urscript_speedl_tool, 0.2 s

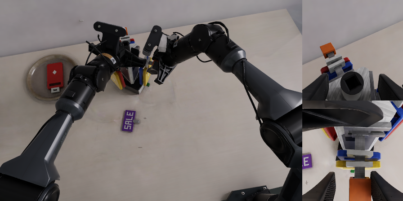R 7 590 364, -53 83 18, 32 0 95, 40. L -77 550 403, 27 55 79, 94 1 -33, 60. Camera 764, 0 92 38, 100 0 0

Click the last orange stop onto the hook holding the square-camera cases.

speedl(in_tool([0.004, -0.006, 0.001, 0.00, 0.00, 0.00]), a=5) # right
rq_move(150) # right
speedl(in_tool([0.001, 0.007, 0.002, -0.01, 0.01, 0.04]), a=5) # left
rq_move(100) # left
